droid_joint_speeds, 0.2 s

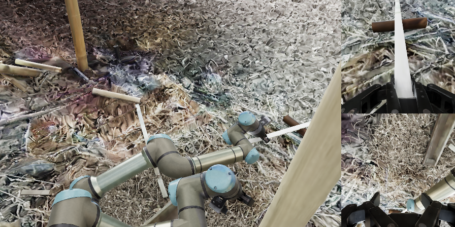R joints 44 -128 110 -96 -70 -41, 373 -259 413, 50 -1 -86, 0 100 -1, 88. L joints 64 -19 25 -135 -88 -181, 991 -126 94, 57 -25 -79, -40 -92 0, 33. Camera -211 -458 1352, 54 48 -69, 66 -75 0

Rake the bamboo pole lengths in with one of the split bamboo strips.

[0.00, 0.00, 0.00, 0.00, 0.00, 0.00, 0.00, 0.00, -0.21, 0.39, -0.19, 0.00, 0.00, 1.00]
